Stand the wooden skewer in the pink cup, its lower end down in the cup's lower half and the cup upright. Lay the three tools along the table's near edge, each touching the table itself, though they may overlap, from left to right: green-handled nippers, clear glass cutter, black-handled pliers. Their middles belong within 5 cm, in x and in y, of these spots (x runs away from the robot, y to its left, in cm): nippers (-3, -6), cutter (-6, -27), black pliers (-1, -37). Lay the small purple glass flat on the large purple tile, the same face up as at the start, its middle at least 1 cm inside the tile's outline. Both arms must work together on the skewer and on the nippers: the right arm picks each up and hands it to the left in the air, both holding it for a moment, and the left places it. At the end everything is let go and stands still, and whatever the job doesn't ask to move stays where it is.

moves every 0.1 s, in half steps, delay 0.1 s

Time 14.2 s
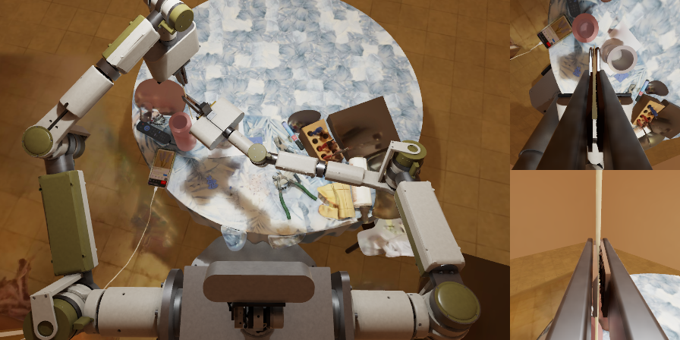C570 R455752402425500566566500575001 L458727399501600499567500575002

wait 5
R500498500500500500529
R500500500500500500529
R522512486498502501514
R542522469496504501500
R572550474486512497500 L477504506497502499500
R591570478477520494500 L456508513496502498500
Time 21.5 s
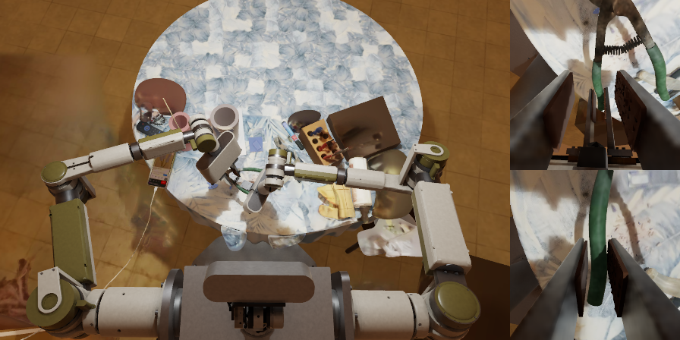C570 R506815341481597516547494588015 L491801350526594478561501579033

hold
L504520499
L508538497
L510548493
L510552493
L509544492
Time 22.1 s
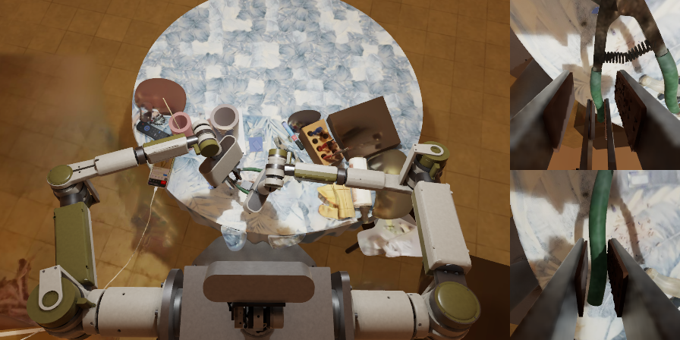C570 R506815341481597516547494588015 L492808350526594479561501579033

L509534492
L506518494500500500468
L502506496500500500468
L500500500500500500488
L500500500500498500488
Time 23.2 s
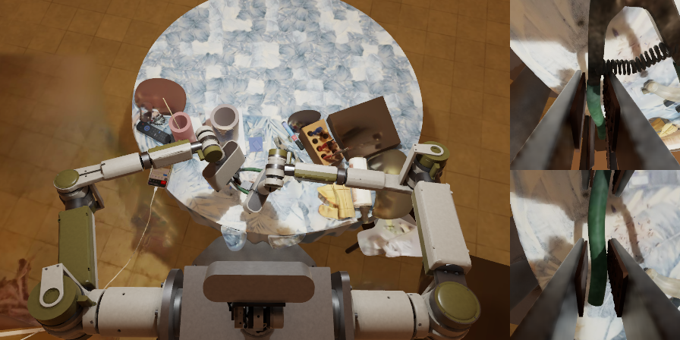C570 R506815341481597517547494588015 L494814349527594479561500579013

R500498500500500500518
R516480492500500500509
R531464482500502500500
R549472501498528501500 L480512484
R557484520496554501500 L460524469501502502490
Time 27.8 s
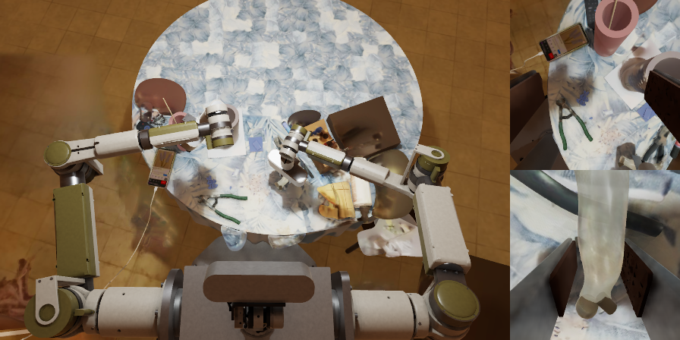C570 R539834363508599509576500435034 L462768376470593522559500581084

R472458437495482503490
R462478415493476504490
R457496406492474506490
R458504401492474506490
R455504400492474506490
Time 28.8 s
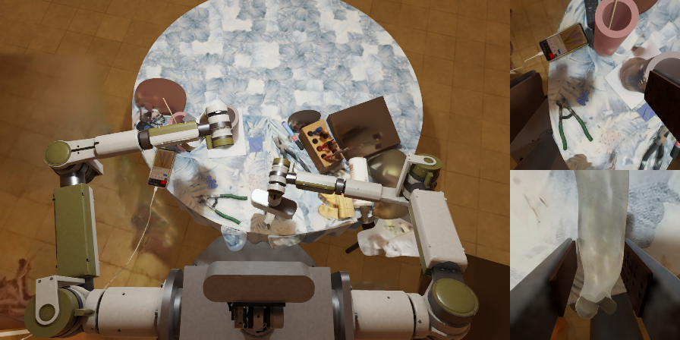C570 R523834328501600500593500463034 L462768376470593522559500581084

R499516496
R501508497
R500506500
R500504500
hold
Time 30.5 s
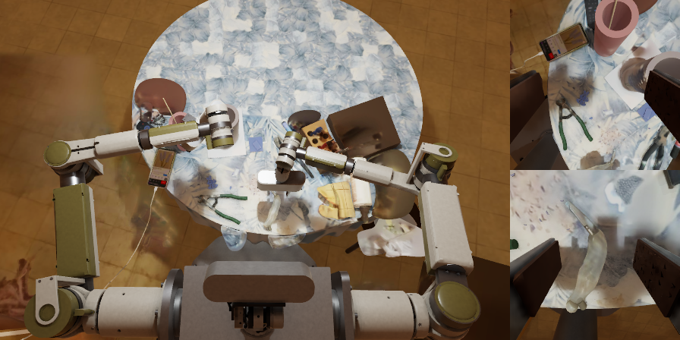C570 R530823348500600500600500501063 L462768376470593522559500581084

R541486612500452500510
R540486610500452500508
R539500601503454501509
R535516595503458501507
R521534556500478500500
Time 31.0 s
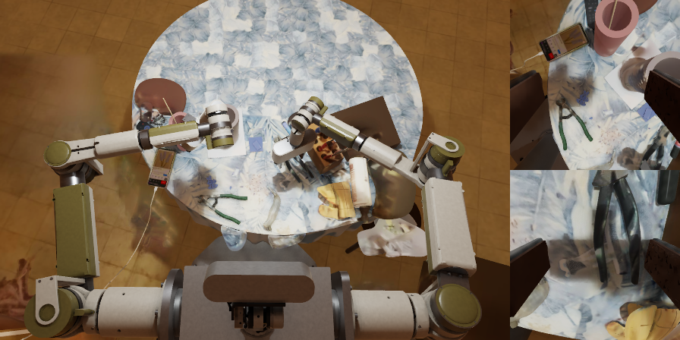C570 R542822377500600501589499546081 L462768376470593522559500581084

R506544520500494500500
R501528502
R501508497
hold
hold
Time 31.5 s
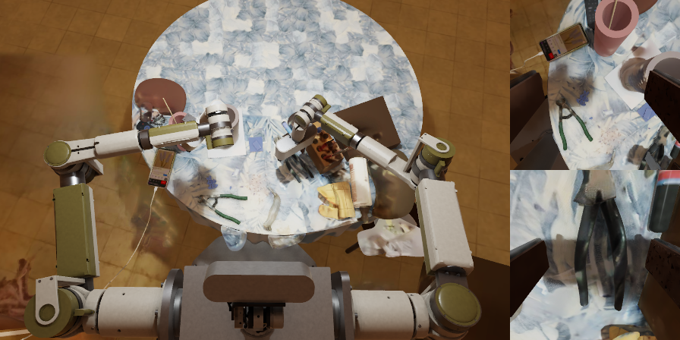C570 R544828381500600500586500552082 L462768376470593522559500581084

R500516500499498498500
R502534499499494498500
R501536497
R501532497
R499528498
R499528498
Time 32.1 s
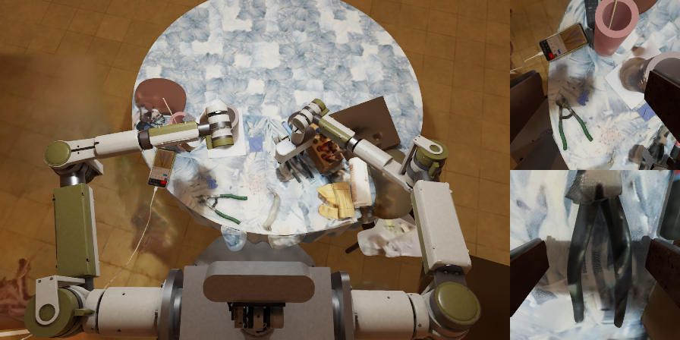C570 R544835381501600500584499554082 L462768376470593522559500581084

R501516497500498500460
R499504498500498500460
R500500500500500500460
R500500500500500500460
R500500500500500500460
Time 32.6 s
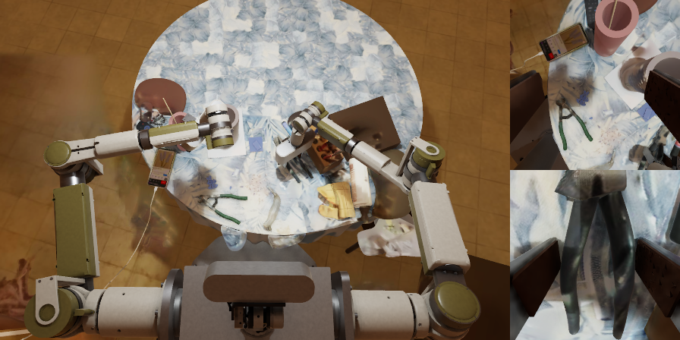C570 R544838381501600500584499554061 L462768376470593522559500581084

R500500500500500500460
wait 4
R499474498500504500490
R498448494500506500490
R494442473501526502490
R490446449501548502490
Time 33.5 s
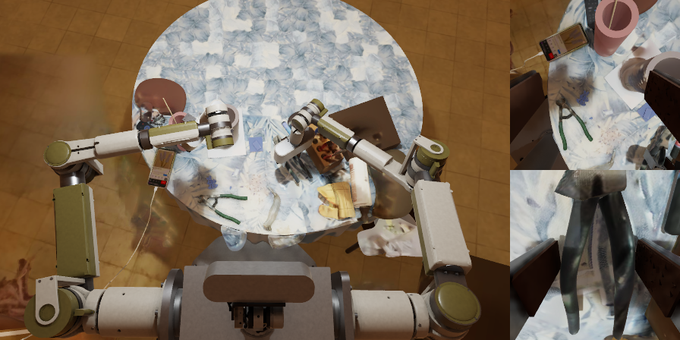C570 R543832379500600500587500549061 L462768376470593522559500581084

R493468432500554500490
R499488426500556500490
R517498410500556500490
R534502396500554500490
R536522413500540500490
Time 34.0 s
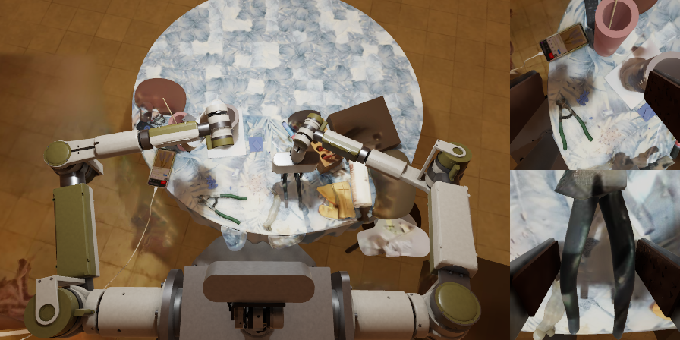C570 R543826359500600500600500498062 L462768376470593522559500581084

R532538433500528500490
R520548462500516500490
R507550486
R501536494
R501518497
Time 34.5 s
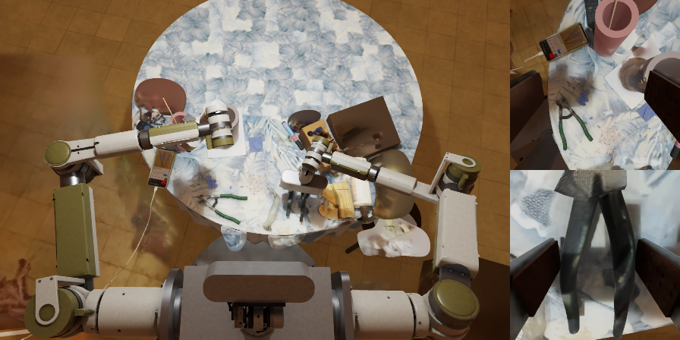C570 R549836347500600500598500480062 L462768376470593522559500581084

R499508498
R500506500
hold
hold
hold
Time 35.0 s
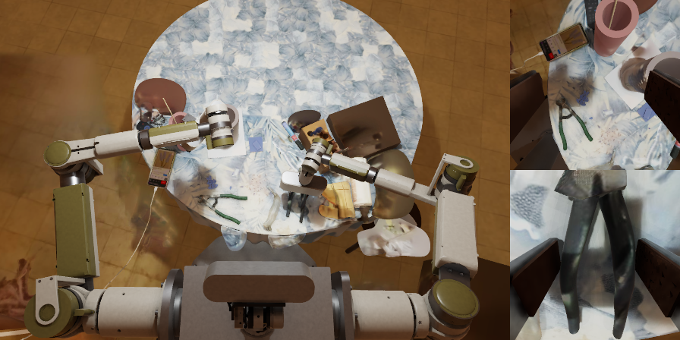C570 R549838347500600500598500480062 L462768376470593522559500581084

hold
R500500500500502500514
R500498500500502500511
R500478500500500500506
R500458500
R497430502
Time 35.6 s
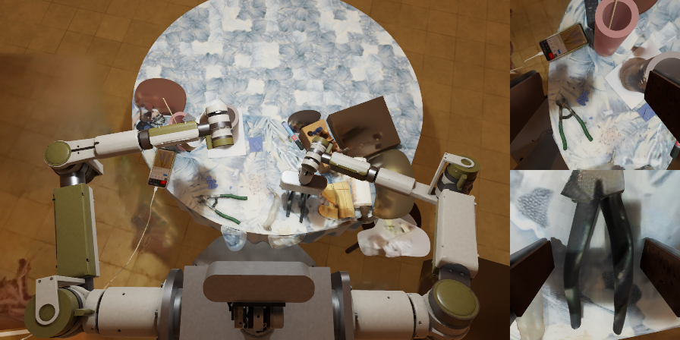C570 R549835347500600500598500480073 L462768376470593522559500581084

R496410505504500499500
R491398511511500498505
R487396513515500497505
R483402514518500498506
R482408512519500497505
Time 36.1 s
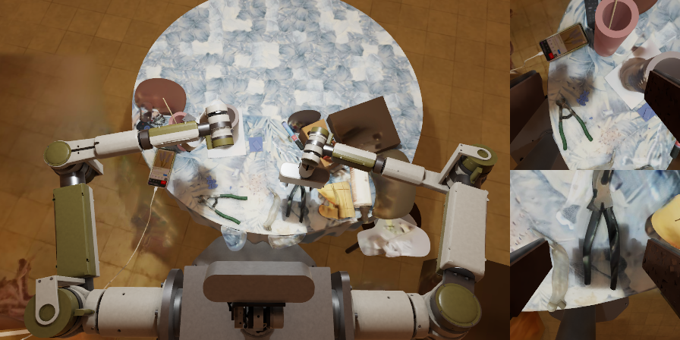C570 R547811349502600508598500480078 L462768376470593522559500581084

R488430511515500497500
R488450508509500499500
R495476503
R498492501
hold
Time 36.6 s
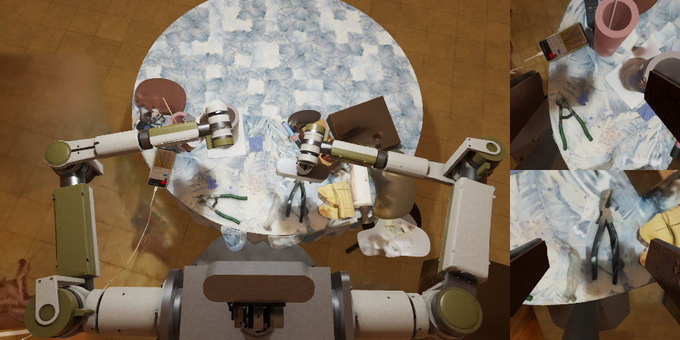C570 R544798351504598517598500480082 L462768376470593522559500581084

hold
hold
hold
hold
hold
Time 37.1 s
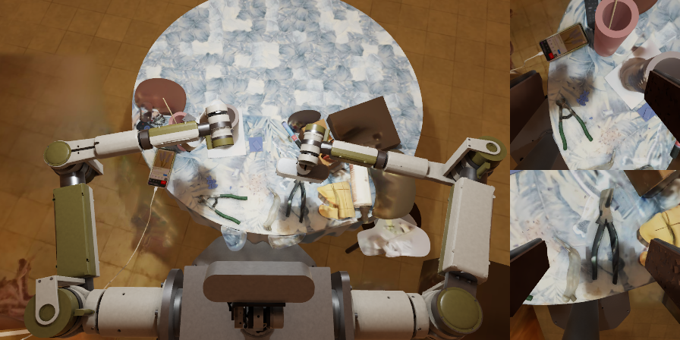C570 R544798351504598517598500480082 L462768376470593522559500581084

hold
hold
hold
hold
hold
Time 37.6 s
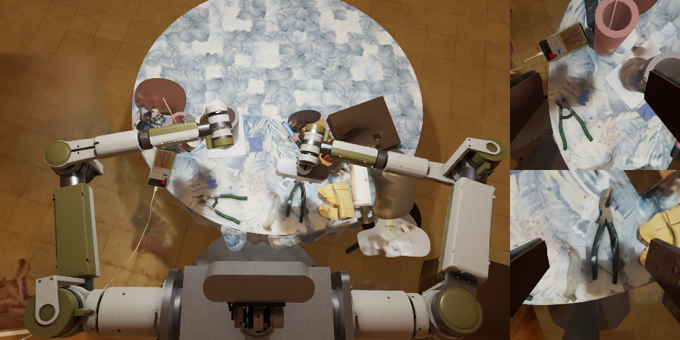C570 R544798351504598517598500479082 L462768376470593522559500581084

hold
hold
hold
hold
hold
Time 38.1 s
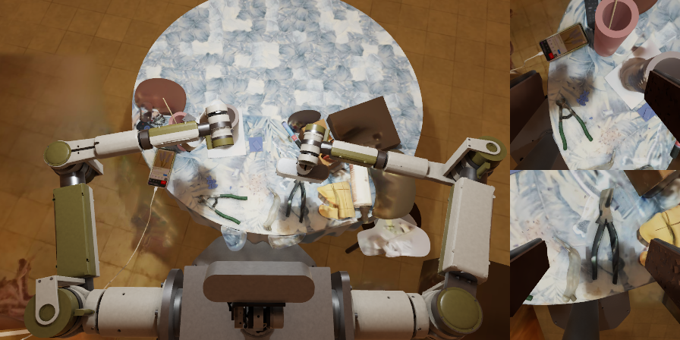C570 R544798351504598517598500479082 L462768376470593522559500581084

done
